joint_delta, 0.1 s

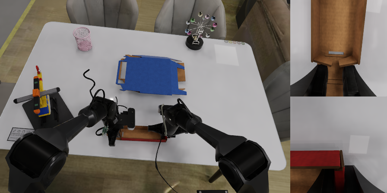R joints 32 110 -69 -1 49 37, 292 -101 20, 0 -1 -100, 1 -100 1, 9. L joints -29 110 -68 -10 52 64, 291 102 38, 1 -17 -99, -100 -2 0, 17. Camera 6 47 814, 51 -6 -86, 3 -100 9

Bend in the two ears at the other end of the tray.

R502499501502499498494 L483512486500503482485
